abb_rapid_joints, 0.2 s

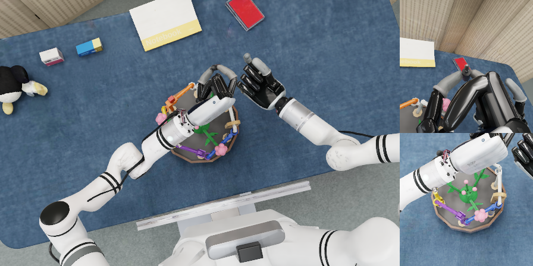R joints 37 -72 14 -113 -61 50 124, 437 -138 319, 69 10 71, 67 28 -69, 22, tips -20 102 114, -37 122 138, -30 83 79, -44 83 63, -60 81 54. L joints -44 -104 -35 -76 134 56 78, 432 -47 332, 84 -37 -40, -17 -88 45, 11, tips 15 101 115, 42 113 137, 32 81 77, 43 81 61, 56 86 48. Camera 225 42 1008, 10 -2 -99, -24 -97 0
T_ROB_R: MoveAbsJ [37.0,-72.0,14.1,-113.1,-60.7,50.2,124.2], vmax, fine, tool0;
T_ROB_R: g_MoveTo 22.2;
T_ROB_R: Set_thumb [-20.3,101.9,114.4];
T_ROB_R: Set_index [-37.2,122.4,137.8];
T_ROB_R: Set_middle [-30.5,82.7,79.1];
T_ROB_R: Set_ring [-44.2,83.4,63.2];
T_ROB_R: Set_little [-60.2,81.0,54.0];
T_ROB_L: MoveAbsJ [-43.5,-104.2,-35.4,-76.0,134.4,56.2,77.9], vmax, fine, tool0;
T_ROB_L: g_MoveTo 11.5;
T_ROB_L: Set_thumb [14.9,100.5,114.8];
T_ROB_L: Set_index [41.6,113.4,136.9];
T_ROB_L: Set_middle [31.6,80.5,76.7];
T_ROB_L: Set_ring [42.8,80.7,61.3];
T_ROB_L: Set_little [56.0,86.0,48.4];

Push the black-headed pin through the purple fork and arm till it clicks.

T_ROB_R: MoveAbsJ [37.9,-73.3,13.3,-111.4,-60.3,52.3,119.7], vmax, fine, tool0;
T_ROB_R: g_MoveTo 27.9;
T_ROB_R: Set_thumb [-20.2,102.1,114.1];
T_ROB_R: Set_index [-37.2,121.8,137.6];
T_ROB_L: MoveAbsJ [-45.4,-105.2,-35.7,-73.8,135.5,57.3,78.1], vmax, fine, tool0;
T_ROB_L: g_MoveTo 0.0;
T_ROB_L: Set_thumb [15.0,100.4,115.1];
